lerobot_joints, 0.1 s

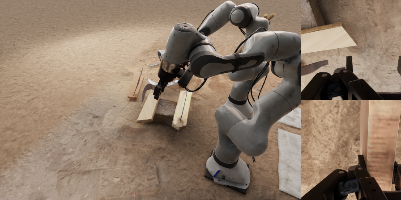R joints -49 12 32 -133 -15 133 73, 453 -407 106, -16 -3 -99, 97 20 -17, 29. L joints 46 -58 -32 -145 -34 104 31, 375 248 397, 26 -1 -97, 1 100 0, 59. Camera 110 861 943, 34 -67 -66, -89 -45 -1
{"right_j1.pos": -49.2, "right_j2.pos": 11.7, "right_j3.pos": 32.1, "right_j4.pos": -133.0, "right_j5.pos": -14.5, "right_j6.pos": 133.1, "right_j7.pos": 73.0, "right_grip.pos": 33, "left_j1.pos": 46.1, "left_j2.pos": -57.6, "left_j3.pos": -32.1, "left_j4.pos": -145.0, "left_j5.pos": -34.2, "left_j6.pos": 104.4, "left_j7.pos": 31.2, "left_grip.pos": 68}

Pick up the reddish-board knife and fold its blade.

{"right_j1.pos": -49.5, "right_j2.pos": 11.5, "right_j3.pos": 32.2, "right_j4.pos": -132.9, "right_j5.pos": -14.3, "right_j6.pos": 133.3, "right_j7.pos": 72.7, "right_grip.pos": 0, "left_j1.pos": 46.1, "left_j2.pos": -57.6, "left_j3.pos": -32.1, "left_j4.pos": -145.0, "left_j5.pos": -34.2, "left_j6.pos": 104.4, "left_j7.pos": 31.2, "left_grip.pos": 67}
